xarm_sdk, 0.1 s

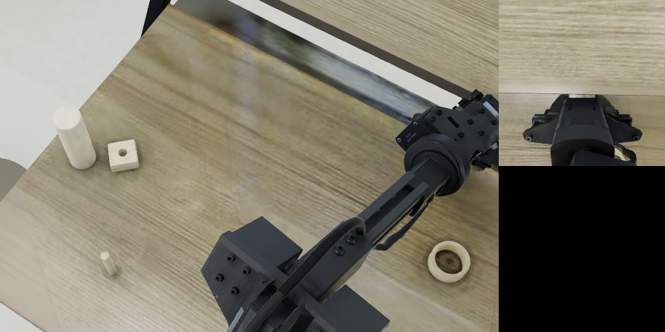R 479 -81 58, 40 4 -91, -1 -100 -4, 34. Camera 55 -78 748, 39 22 -89, 49 -87 0
arm.set_servo_cartesian([479.0, -80.8, 58.5, -177.2, -23.8, -1.7])
arm.set_gripper_position(566)

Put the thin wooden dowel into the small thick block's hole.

arm.set_servo_cartesian([479.1, -80.3, 61.5, -177.6, -23.6, -1.1])
arm.set_gripper_position(571)
